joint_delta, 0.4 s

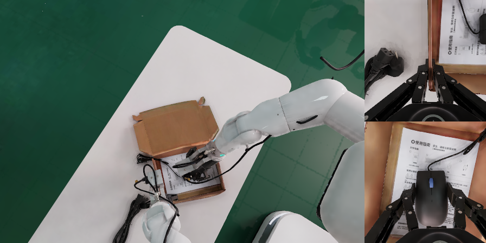R joints 95 -74 -95 57 -97 -45 74, 480 -26 29, 20 31 -93, 85 -53 0, 57. L joints -98 80 83 -39 104 62 -77, 513 110 35, 16 -14 -98, -67 -74 0, 6. Camera 416 120 1191, 16 -24 -96, -83 -55 0

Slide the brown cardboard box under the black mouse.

R498501500500499501499519 L500500500500500500500494
